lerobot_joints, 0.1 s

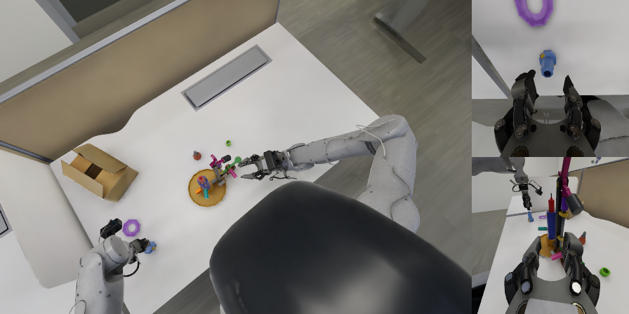R joints -24 -26 -26 -95 -44 -11 -56, 341 -126 167, 39 92 9, 92 -39 0, 42. L joints 63 -32 -59 -108 28 30 -87, 345 336 109, 2 -1 -100, 0 -100 1, 50. Camera 189 17 1007, 24 -18 -95, -61 -79 0
{"right_j1.pos": -24.1, "right_j2.pos": -25.8, "right_j3.pos": -25.8, "right_j4.pos": -95.2, "right_j5.pos": -43.8, "right_j6.pos": -11.2, "right_j7.pos": -55.9, "right_grip.pos": 35, "left_j1.pos": 62.7, "left_j2.pos": -31.5, "left_j3.pos": -59.3, "left_j4.pos": -107.6, "left_j5.pos": 28.3, "left_j6.pos": 29.9, "left_j7.pos": -87.5, "left_grip.pos": 41}

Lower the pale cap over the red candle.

{"right_j1.pos": -24.1, "right_j2.pos": -25.8, "right_j3.pos": -25.8, "right_j4.pos": -95.2, "right_j5.pos": -43.8, "right_j6.pos": -11.2, "right_j7.pos": -55.9, "right_grip.pos": 36, "left_j1.pos": 61.2, "left_j2.pos": -30.4, "left_j3.pos": -56.2, "left_j4.pos": -106.7, "left_j5.pos": 26.2, "left_j6.pos": 31.1, "left_j7.pos": -85.1, "left_grip.pos": 42}
